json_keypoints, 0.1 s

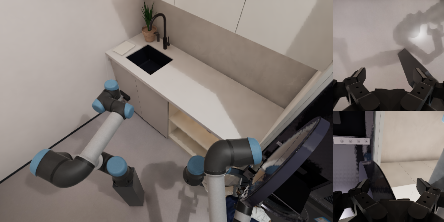R -142 -502 1095, 88 -37 30, 43 89 -15, 85. L 326 255 1067, -2 2 -100, -66 -75 0, 85. Camera -414 -53 2114, 59 -1 -81, -1 -100 0
{"right": {"points": [-247.6, -457.5, 1058.8, -165.0, -549.1, 1102.8, -119.8, -455.6, 1087.3]}, "left": {"points": [327.6, 252.4, 1187.1, 291.0, 215.4, 1066.9, 360.3, 294.1, 1067.3]}}

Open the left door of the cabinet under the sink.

{"right": {"points": [-246.6, -457.0, 1057.8, -163.5, -549.5, 1098.9, -118.1, -456.3, 1083.0]}, "left": {"points": [327.5, 252.5, 1187.0, 291.0, 215.4, 1066.8, 360.3, 294.1, 1067.3]}}
